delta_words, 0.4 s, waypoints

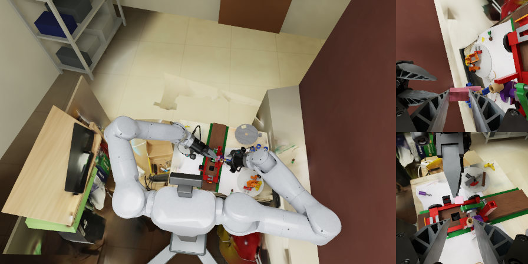R 172 1119 449, -54 77 36, 49 -6 87, 30. L 117 1145 474, 84 41 -35, -33 90 27, 25. Camera 1355, 2 88 48, 100 -2 0

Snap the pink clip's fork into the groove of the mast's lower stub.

R left 14 up 3 away 2 tipaway 3 ccw 6 tipright 2 open 1 L near 1 tipaway 0 close 25
